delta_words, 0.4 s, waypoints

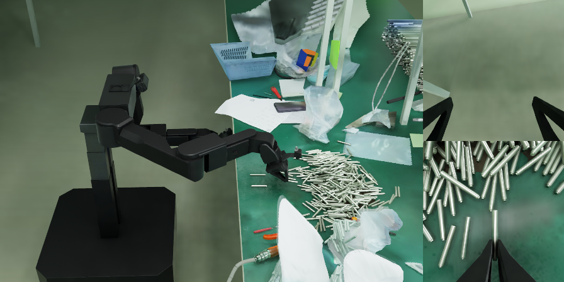R 276 1178 1473, 48 87 -11, -22 0 -98, 6. L 107 1473 2073, 82 56 13, 5 16 -99, 99. Base. Camera 1212, 0 56 83, 100 0 0

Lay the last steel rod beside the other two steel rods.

R left 62 down 2 away 18 ccw 7 close 6 L close 1 B500500500
